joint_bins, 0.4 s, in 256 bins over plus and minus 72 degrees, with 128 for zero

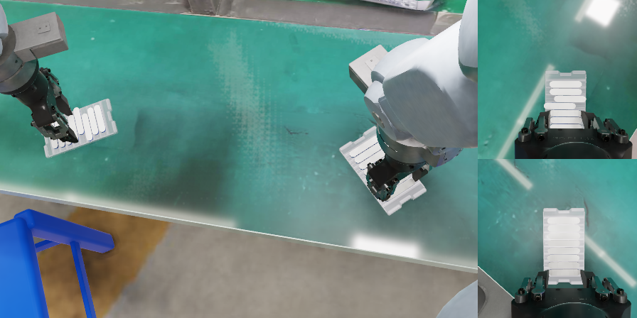R joints 58 71 -142 97 128 -24 -5, 434 -257 17, 0 0 -100, 57 -82 -1, 48. L joints 130 73 -45 -76 -88 22 32, 530 245 16, 0 0 -100, -94 -35 0, 48. Camera 153 -201 861, 35 19 -92, 7 -98 -17

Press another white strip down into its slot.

133 128 128 130 128 126 127 188 129 130 127 130 127 129 128 188
